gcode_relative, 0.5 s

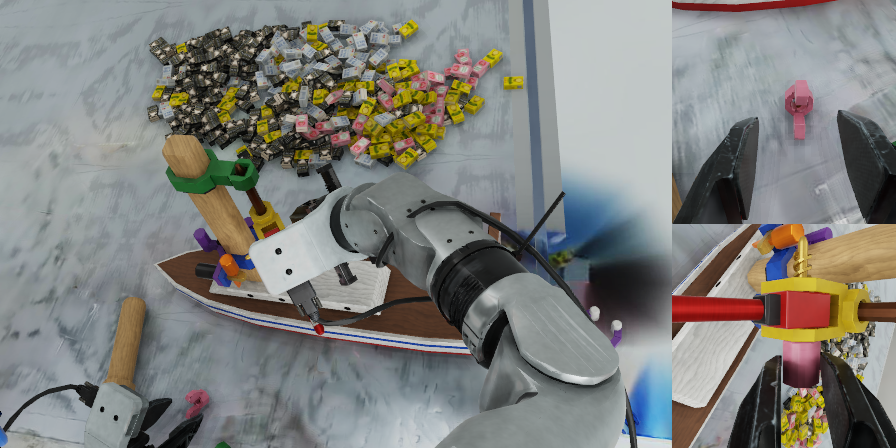R 358 6 167, 36 66 -66, 60 38 71, 19. L 210 167 14, 78 -32 -54, -38 -92 0, 41. Camera 0 -198 717, 53 25 -81, 14 -97 -21

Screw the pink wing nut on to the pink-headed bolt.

T1 G91 G1 X0.0 Y0.0 Z0.0 A0.0 B0.0 C0.0 S0.0
T2 G91 G1 X6.7 Y-2.9 Z-4.7 A0.0 B0.0 C0.0 S41.6
